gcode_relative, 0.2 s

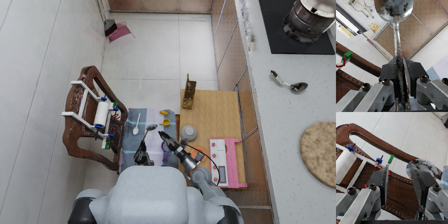R 380 13 356, 70 71 -6, 34 -41 -85, 32. L 358 121 227, 100 8 5, 9 -72 -69, 9. Camera 28 -34 1420, 41 2 -91, 5 -100 1

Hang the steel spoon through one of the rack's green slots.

T1 G91 G1 X0.0 Y0.0 Z0.0 A0.0 B0.0 C0.0 S30.7
T2 G91 G1 X9.1 Y-7.6 Z22.3 A5.8 B-5.2 C-1.7 S0.0
